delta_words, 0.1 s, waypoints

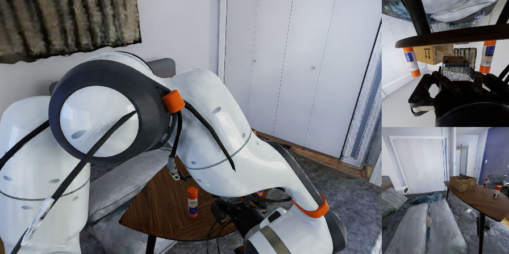R 92 498 559, -34 2 94, -94 -8 -34, 78. Camera 570, -1 45 89, 100 2 0

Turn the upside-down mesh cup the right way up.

R right 8 down 27 away 3 tipaway 2 tipright 4 close 40
